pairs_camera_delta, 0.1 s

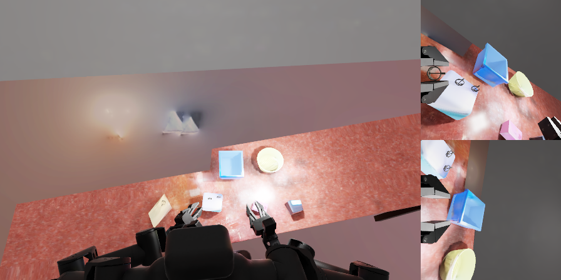R 184 290 1165, -33 -66 67, 94 -32 15, 33. L -59 305 1204, 48 -46 75, 54 83 16, 22. Camera 1344, 0 -43 -90

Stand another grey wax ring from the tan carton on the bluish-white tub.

R: position x=+0 y=+0 z=+0 grip=+1 | L: position x=+27 y=+2 z=+7 rotation rx=+2.0 ry=+3.0 rz=-8.5 grip=-3
